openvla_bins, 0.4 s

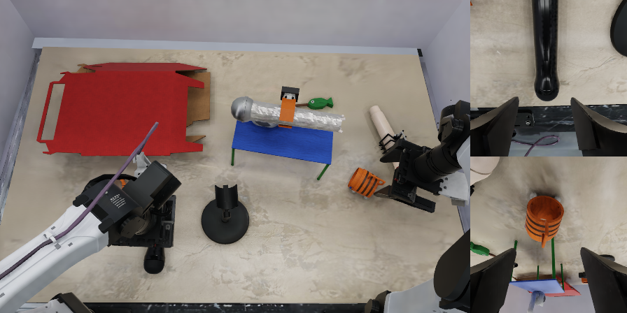R 340 47 820, -15 37 92, -35 85 -40, 86. L -180 173 757, -2 23 97, 100 5 1, 65. Camera 862, 3 -41 -91

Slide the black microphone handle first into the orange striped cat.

128 131 135 123 137 151 255 128 128 128 128 128 128 194
